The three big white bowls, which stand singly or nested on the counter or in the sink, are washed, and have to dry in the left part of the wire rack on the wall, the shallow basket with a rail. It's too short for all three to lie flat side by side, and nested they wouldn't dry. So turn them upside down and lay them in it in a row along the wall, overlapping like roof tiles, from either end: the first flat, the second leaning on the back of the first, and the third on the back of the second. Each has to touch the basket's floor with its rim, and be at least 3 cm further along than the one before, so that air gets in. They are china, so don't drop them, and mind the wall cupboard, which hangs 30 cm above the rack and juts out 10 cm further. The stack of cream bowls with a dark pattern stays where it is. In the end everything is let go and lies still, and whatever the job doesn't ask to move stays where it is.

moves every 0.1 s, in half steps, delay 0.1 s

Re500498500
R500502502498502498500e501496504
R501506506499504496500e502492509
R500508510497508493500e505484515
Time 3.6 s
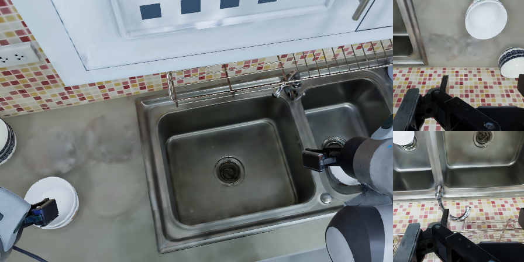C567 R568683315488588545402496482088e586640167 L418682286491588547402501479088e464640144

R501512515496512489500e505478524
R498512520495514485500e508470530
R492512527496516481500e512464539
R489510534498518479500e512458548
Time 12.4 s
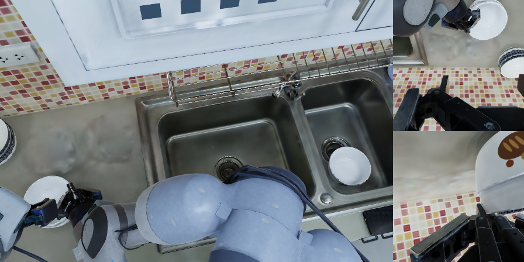C567 R411758317449547572414479452006e525643268 L418682286491588547402501479088e464640144

R504390499e550444476
R506412499
R510440500
R511466498
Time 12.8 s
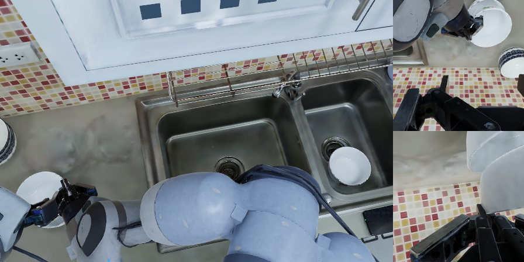C567 R411747317449547572415479452006e529638266 L418682286491588547402501479088e464640144

R507480497
R503482496
R502478500
R500476500
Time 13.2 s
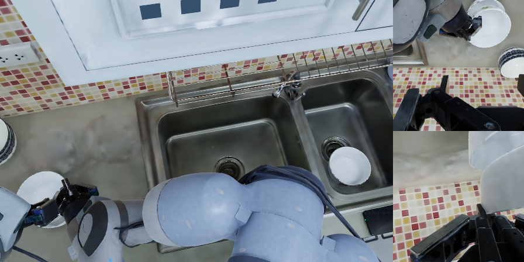C567 R412746316449547572414480452006e530637266 L418682286491588547402501479088e464640144

R500478500
R500486500
R502496500
R502504500
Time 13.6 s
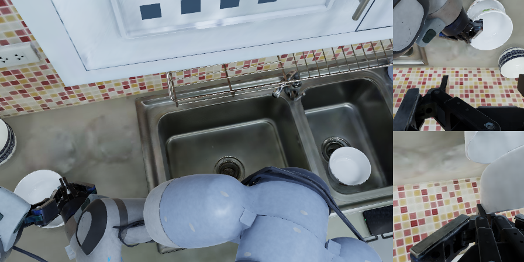C567 R411743317448547571415479452006e531635265 L418682286491588547402501479088e464640144

R502508500
R502506500
R500504502
hold
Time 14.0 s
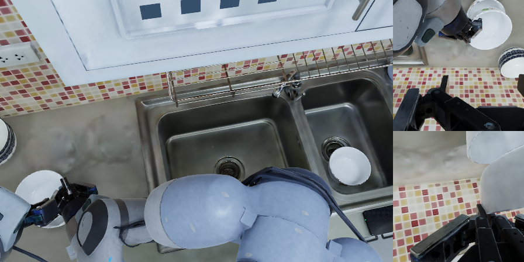C567 R412743316449548571415479452006e531635264 L418682286491588547402501479088e464640144

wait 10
R520490504502500490494
R541480509504500482494
R567466512506498473494
R587452512507498469494
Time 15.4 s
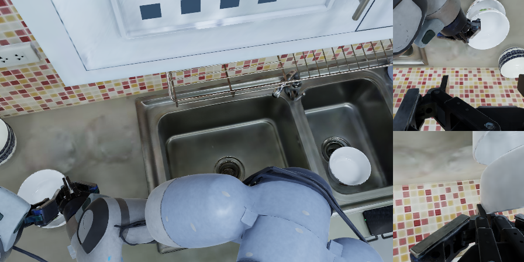C567 R414744317451550572413484453006e532634264 L418682286491588547402501479088e464640144

R604442510507496465494
R611436507510496463494
R614436503510496463494
R614438503510496463494
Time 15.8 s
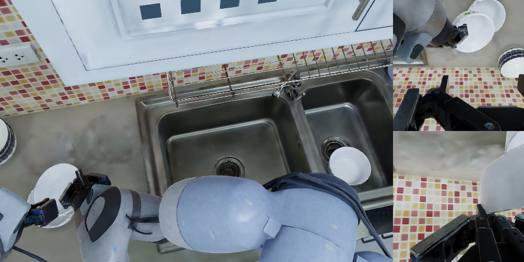C567 R423739320459555572412498452006e537629260 L418682286491588547402501479088e464640144

R614442503510496463494
R612442503510496463494
R607444504509496465494
R605442504510496463494
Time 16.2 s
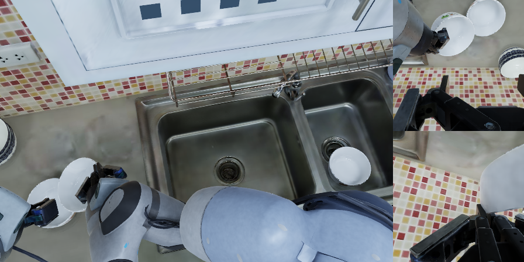C567 R439731323470559574415518451006e546621251 L418682286491588547402501479088e464640144

R605442504508496461494
R596444502507496465494
R602438503510494461494
R609432507511494455494
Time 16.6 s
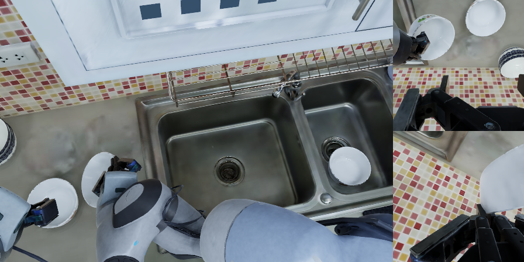C567 R451724325480562576421536450006e552617242 L418682286491588547402501479088e464640144

R615426508513494450494
R618418511513496446494
R614416510515496446494
R612416509515496446494
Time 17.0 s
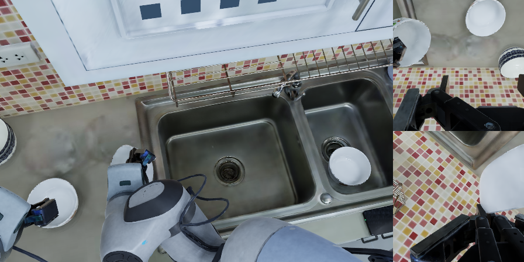C567 R465716327494562578434556450006e558614233 L418682286491588547402501479088e464640144

R609418509515496446494
R609420509513496446494
R607420508513496446494
R605420508512496445494
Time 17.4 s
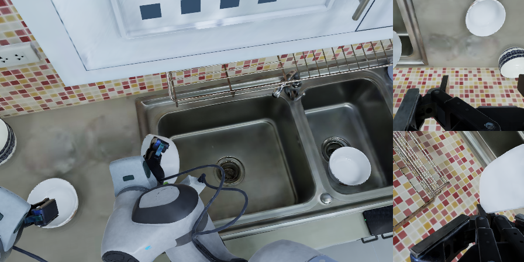C567 R479705331509557582453575453006e564613224 L418682286491588547402501479088e464640144

R603420507512496445494
R601420505512494445494
R599420505512494445494
R599420505512494445494
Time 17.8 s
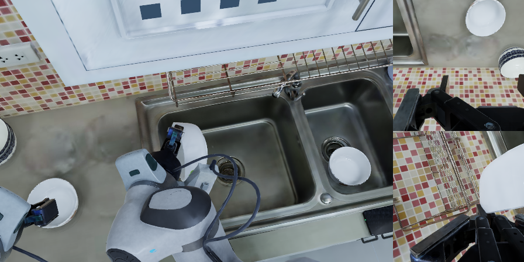C567 R493695334522548585477587456006e568614217 L418682286491588547402501479088e464640144

R600420513513494446494
R598418521516494444494
R590422539515492448494
R581430554515492450494
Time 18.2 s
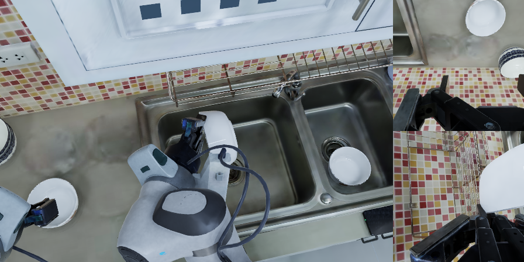C567 R505687336531540586498591459006e571614212 L418682286491588547402501479088e464640144

R568440557513494458494
R557448567512494462494
R550454574512494464494
R542458582510494463494
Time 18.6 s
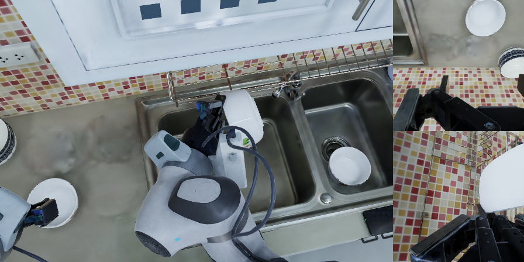C567 R516678345537527589520591464006e572614211 L418682286491588547402501479088e464640144

R526470569506496473494
R516476577505496475494
R508476590505494477494
R509474602506494473494
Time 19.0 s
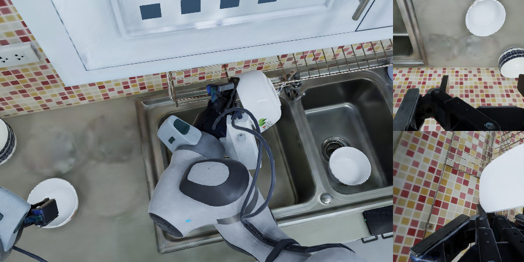C567 R523674354540520590531589467006e570614214 L418682286491588547402501479088e464640144

R506480587505494478494
R505484593504494480494
R504486597504494480494
R506486608505494478494
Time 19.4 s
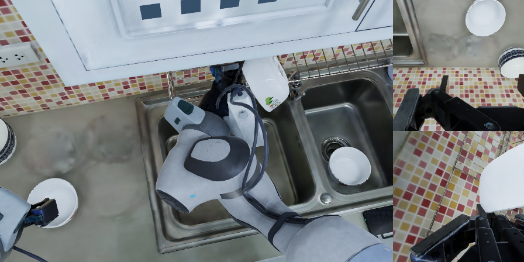C567 R527672365541514590539586469006e568613222 L418682286491588547402501479088e464640144

R501488590504494482494
R499498594501494486494
R496504597501494488494
R495506603502494488494
